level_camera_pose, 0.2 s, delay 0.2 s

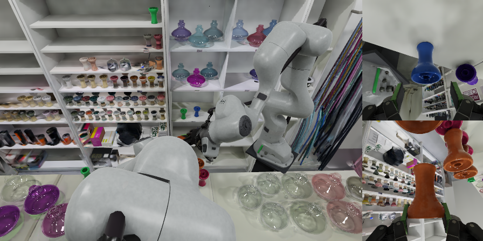R -5 664 640, -63 66 42, -55 1 -84, 54. L -38 816 362, 29 85 -44, 84 0 55, 80. Camera 1136, 0 65 76, 100 0 0
R499666410437566542445501416054 L490704340529585456584500555080

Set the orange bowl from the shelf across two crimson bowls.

R501675400428566519476501403014 L490704340529585456583500555080
